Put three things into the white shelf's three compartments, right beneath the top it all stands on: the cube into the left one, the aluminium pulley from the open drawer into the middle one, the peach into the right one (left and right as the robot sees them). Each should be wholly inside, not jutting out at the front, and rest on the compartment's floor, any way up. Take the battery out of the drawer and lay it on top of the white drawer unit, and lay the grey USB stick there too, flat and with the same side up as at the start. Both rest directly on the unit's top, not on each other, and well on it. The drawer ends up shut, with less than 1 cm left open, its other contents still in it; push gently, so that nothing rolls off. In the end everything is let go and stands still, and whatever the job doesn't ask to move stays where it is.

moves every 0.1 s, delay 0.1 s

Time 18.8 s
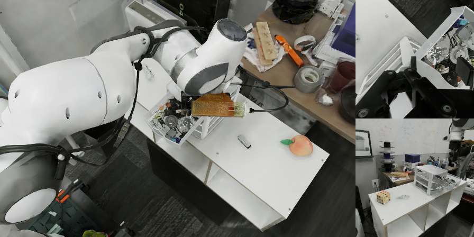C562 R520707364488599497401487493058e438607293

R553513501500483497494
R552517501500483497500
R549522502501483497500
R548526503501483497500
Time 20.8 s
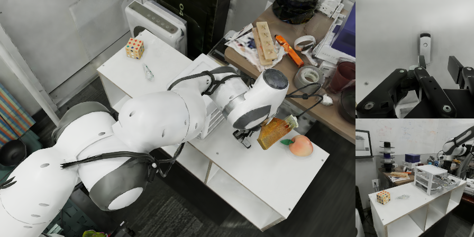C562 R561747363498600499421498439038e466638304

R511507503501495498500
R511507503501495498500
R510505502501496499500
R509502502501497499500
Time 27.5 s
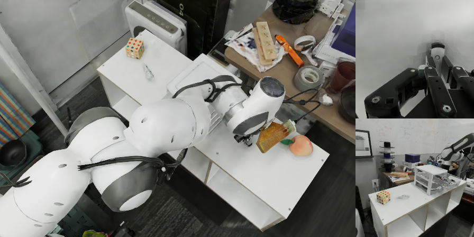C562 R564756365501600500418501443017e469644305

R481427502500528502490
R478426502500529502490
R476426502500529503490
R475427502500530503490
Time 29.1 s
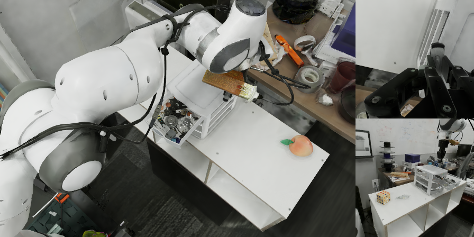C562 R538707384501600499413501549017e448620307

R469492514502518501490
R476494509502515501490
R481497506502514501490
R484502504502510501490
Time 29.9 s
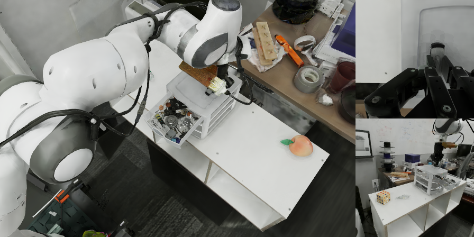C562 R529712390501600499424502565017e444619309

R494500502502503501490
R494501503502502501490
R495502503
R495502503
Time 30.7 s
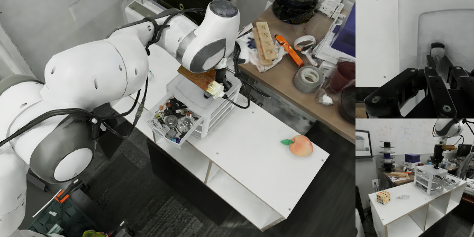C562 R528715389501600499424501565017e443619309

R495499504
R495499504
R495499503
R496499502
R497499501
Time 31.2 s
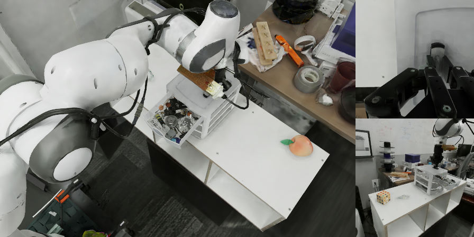C562 R527715390500600500425500566017e443619309

R498499500
hold
hold
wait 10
R500499500500500500523
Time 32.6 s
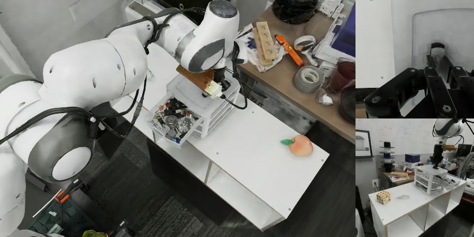C562 R527715390500600501426499567017e443619309

R501499500500500500523
R501499500500500500523
R501498501500500500514
R501498501500500500505
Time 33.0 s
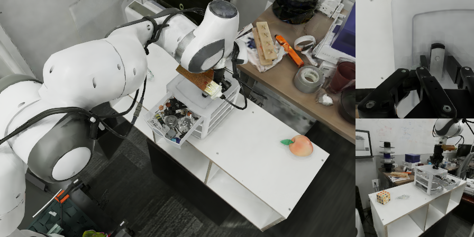C562 R527716390500600500426499567040e443619309

R501498501
R501498501
R501498501
hold
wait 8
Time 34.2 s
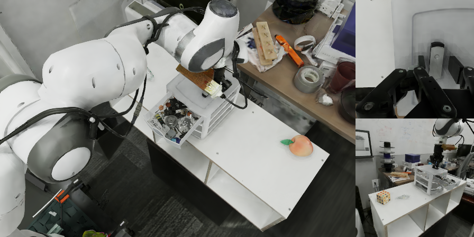C562 R527715390500600501426499567040e443619309

hold
R500493500
R500485499
R494475495
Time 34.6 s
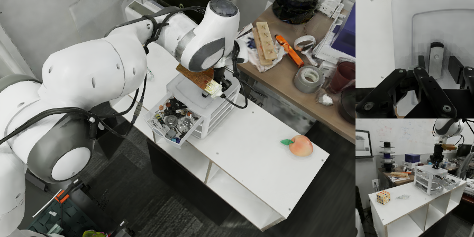C562 R527714391499600500426499567040e442618309

R488468489501500498500
R477473481502500497500
R467481473503500496500
R459491467504500495500
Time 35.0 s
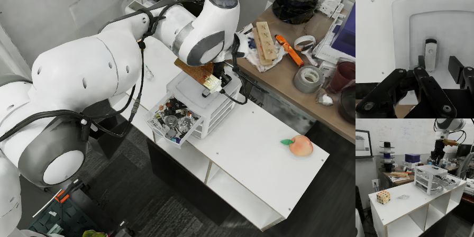C562 R525707390500600502426498567040e440615306

R456498464504499493500
R454502462505499493500
R453502461505499493500
R453504462506499493500
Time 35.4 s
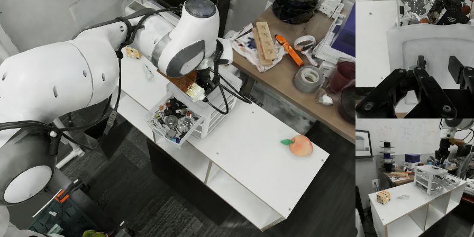C562 R513705382504600507426499568040e431605295

R454506462506499493500
R459513467506499493500
R465519472506499493500
R472520479506499493500
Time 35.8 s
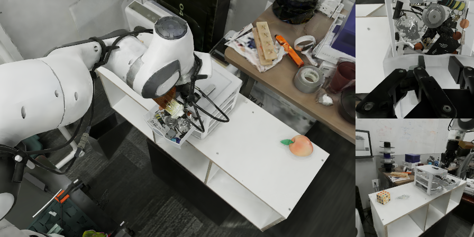C562 R503708374509599511427499568040e424599285

R480520485505498494500
R486518490504498495500
R490515493503498495500
R492512496503498496500
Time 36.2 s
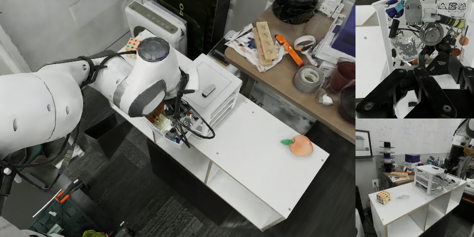C562 R499714371512598515426499568040e421598281

R493509497503499496500
R494507498502499496500
R494507498502499496500
R494508498502498496500
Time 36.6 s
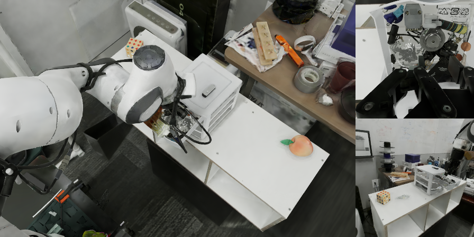C562 R498717370514598516427499568040e421598281

R495508499502498497500
R495506499502498497500
R496504500501498497500
R497502500501498497500
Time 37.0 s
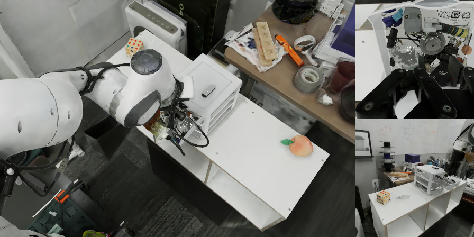C562 R497719370514598517427499568040e421598281

R497501500501498498500
R497501500501498498500
R497501500501498498500
R497501500
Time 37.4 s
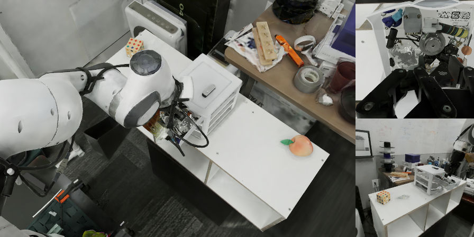C562 R497719370515597517426499568040e421598281

R498500500
hold
R499498499
R500498499
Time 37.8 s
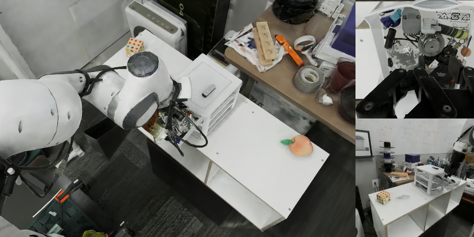C562 R497720370516597518425500567040e421598281

R500498499
hold
hold
hold
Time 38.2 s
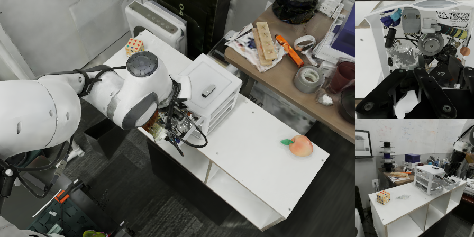C562 R497719370516597518425500567040e421598281

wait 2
R501504499
R501506498
R502506499
R503508499
R504510500
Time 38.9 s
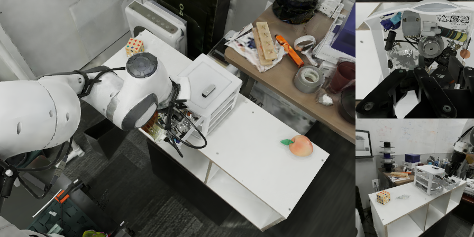C562 R496720370515597518425500567040e421598281

R505509500
R505511501
R506512501
R506513502
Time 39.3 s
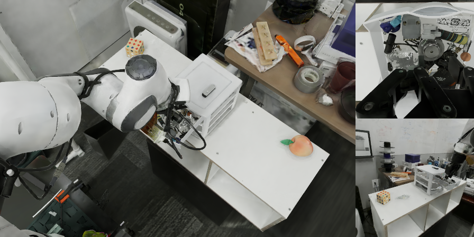C562 R496721369516597518425500567040e421598281

R506514502
R506514502
R506514502
R506514502
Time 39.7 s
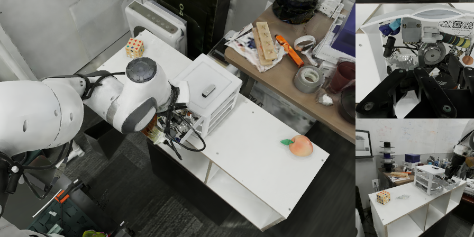C562 R496724369516597518425500566040e422598283

R506514502
R506513502
R505512502
R505510502
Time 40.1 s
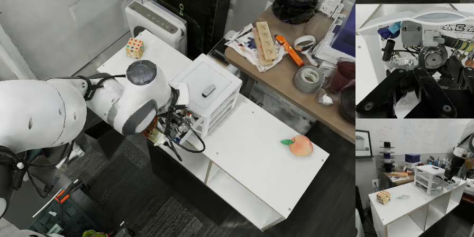C562 R496726369516597517425501566040e423599284

R505509502
R505508502
R505508502
R505508502
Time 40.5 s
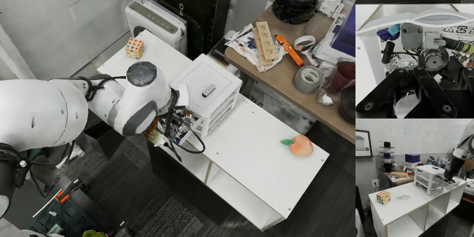C562 R496727369516597517425501566040e423599285

R505508502
R505509502
R505509502
R505509502
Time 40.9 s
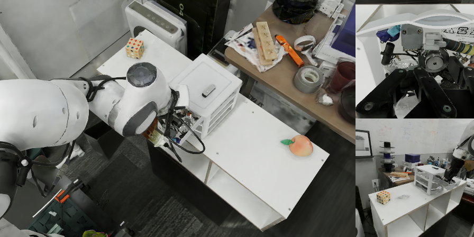C562 R496728369516597517425501566040e423599285

R505509503
R505508503
R505508503
R505509502
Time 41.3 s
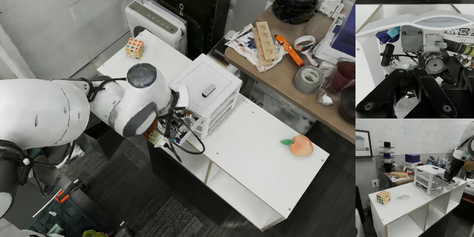C562 R496729369516597517425501566040e424600286

R505509502501501500460
R505509502501501500460
R504510502501501501464
R503511500500501501474
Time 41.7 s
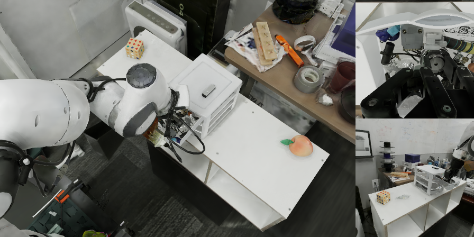C562 R496728370517597518425501566025e424600286

R503511500500501501474
R500500500500500500474
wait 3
R501497502
R502494503
R503487504
R503480505499501501490
R500471503498502501490
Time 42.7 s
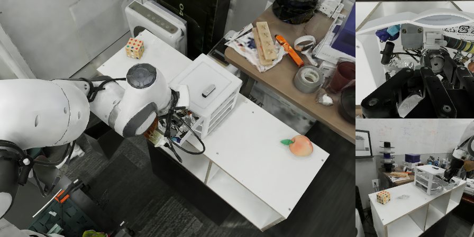C562 R497728370517597519425500567025e423599285

R495463500498503502490
R486453493497504502490
R478446486496505502490
R472451479497505502490
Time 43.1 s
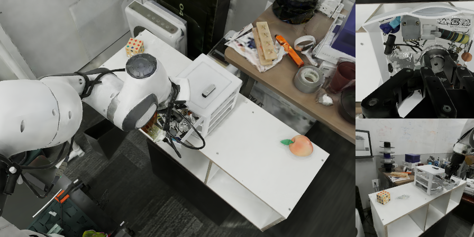C562 R495720369516597516427501568025e420598280

R468459473498505502490
R465475466499505502490
R463488460500504502490
R464499458501504501490
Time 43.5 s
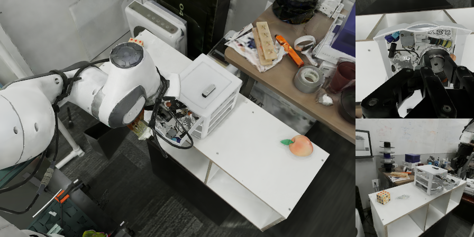C562 R486709362514598514430500571025e413595267

R465505458502504501490
R469513460502503500490
R475518464503503499490
R482526469503503498490
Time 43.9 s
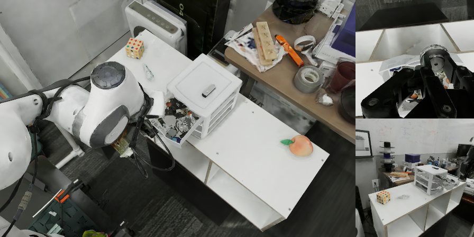C562 R476714351512598515432497573025e407595258

R488532474502502498490
R494537481
R499540487
R504543493
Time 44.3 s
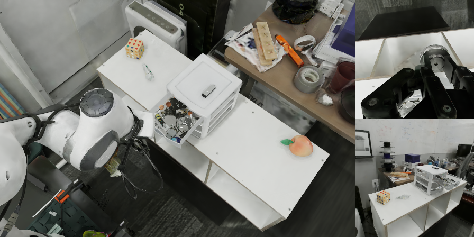C562 R471723344512598516432497573025e406595256

R508547496500501498490
R510549497
R512551498
R512551498499500499490
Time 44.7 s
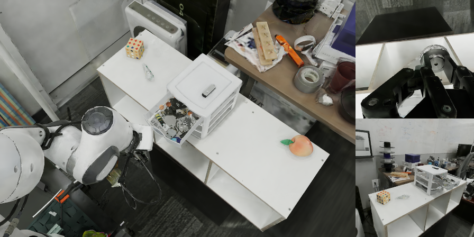C562 R471738342513598517432497573025e413596267

R512551498
R512552498
R513552498
R513552499
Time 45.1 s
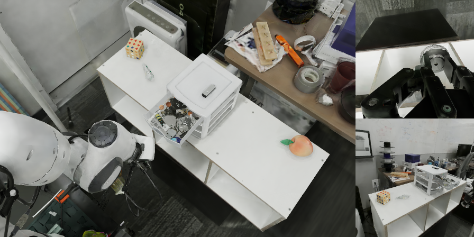C562 R471752340514598517432497573025e423599282

R513553501500499499490
R514554503
R513555503
R513556504500498499490
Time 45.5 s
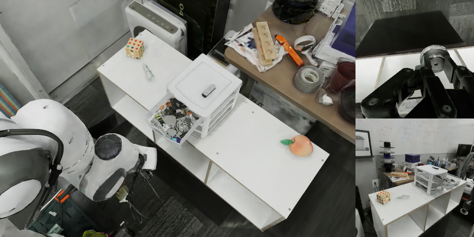C562 R472764338514598517432497573025e432605294

R513556504
R514557505
R515557507
R516557509500498498490
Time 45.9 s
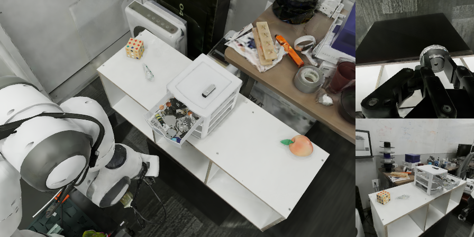C562 R473780338514598517431498572025e444619307

R516557511
R517556514
R518556516500498498490
R519555519501498497490
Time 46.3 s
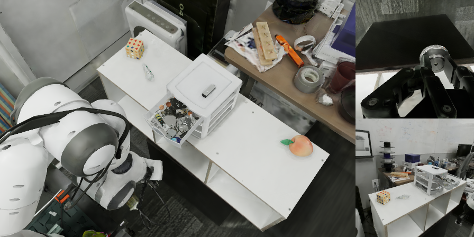C562 R476794339514598516430498571025e451633316

R520554521501497497490
R520554523501497497490
R520553524501497497490
R522551526501498497490
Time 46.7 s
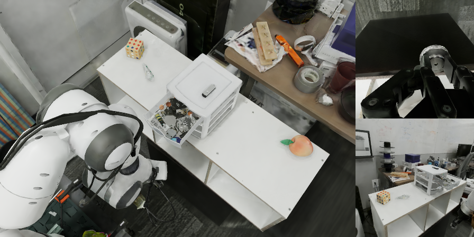C562 R480808344515597517428499570025e455647322

R523549528501498497490
R527543532503498496490
R530538535504498495490
R534528538506499494490
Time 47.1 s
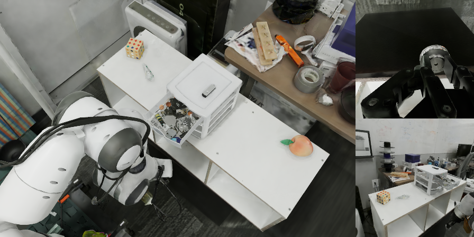C562 R486819352518596520427499568025e458658325

R537521540507499493490
R537515540507500492490
R537513539507500492490
R535512537507500492490e505531500
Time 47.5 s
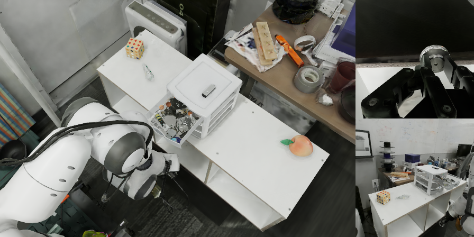C562 R495822362524594526427499568025e458666327

R532512535507499493490e505531499
R523511525506499495490
R522511522505500495490
R521511519505500495490
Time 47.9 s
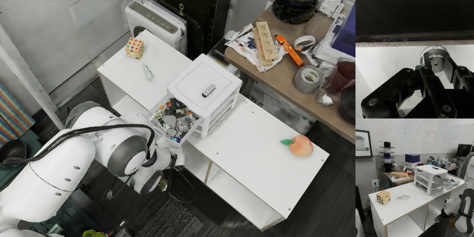C562 R502824370528591531426500568025e459672327

R520510519505500495490
R517509515504500496490
R516510513503500497490
R514510511502501497490
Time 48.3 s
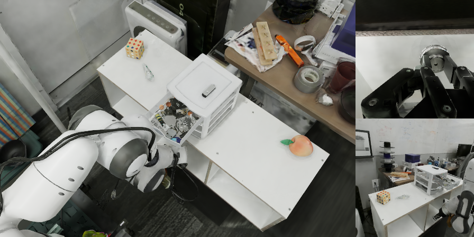C562 R506825375531589535426500567025e459676327

R514510510502501497490
R512510509502500498490
R510509507
R509510506
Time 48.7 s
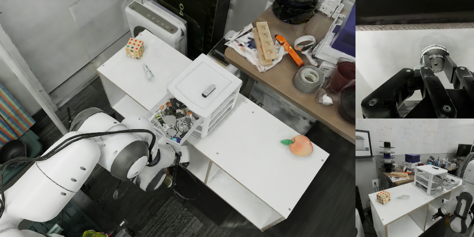C562 R508826377533587536426500568025e459679327

R508512505
R507512505
R505511504
R504509503
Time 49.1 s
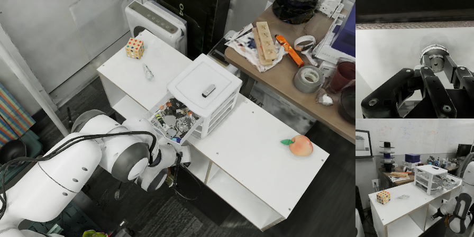C562 R509828378533587537426500568025e459681327

R504507503
R504506502
R503505501
R502504500
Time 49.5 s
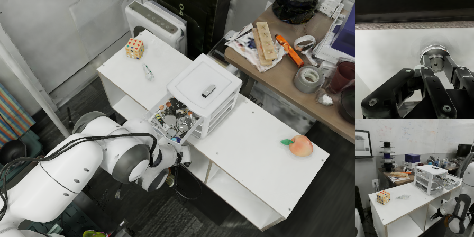C562 R510829378533587537426499567025e460682326

R501502500
hold
hold
R499500500500501500518
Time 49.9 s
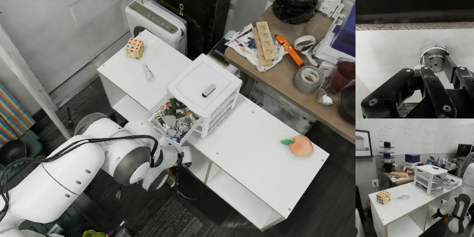C562 R511830378533587537426500567025e460683326

R499500499500501499518
R499500499500500499518
R499499500500500499511
hold
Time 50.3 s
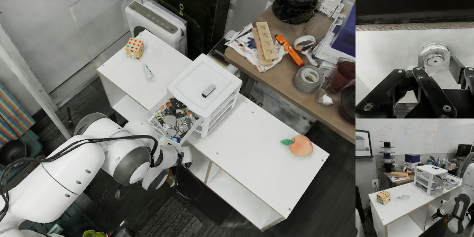C562 R511830378533587537427500568044e460683326

hold
hold
hold
R501499498
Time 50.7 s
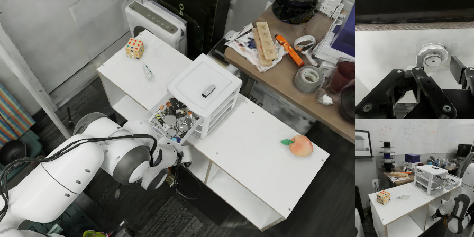C562 R510830379533587537427500568044e460683326

R501499498
R501500497
hold
hold
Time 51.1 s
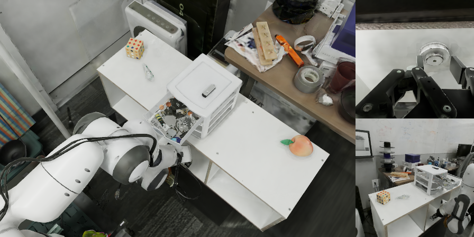C562 R511830378534587537426500568044e459683326

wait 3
R496494496499500501500
R493489492499500502500
R486486485497500504500
R480484478495500505500
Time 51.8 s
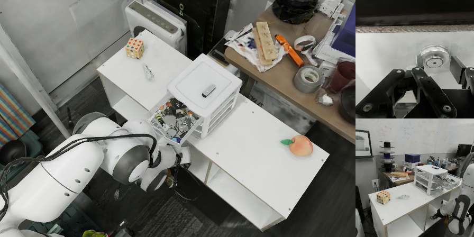C562 R510830377534587536426500568044e459683327

R473484471493500507500
R468484466492500508500
R464486463491500509500
R462486461491500509500
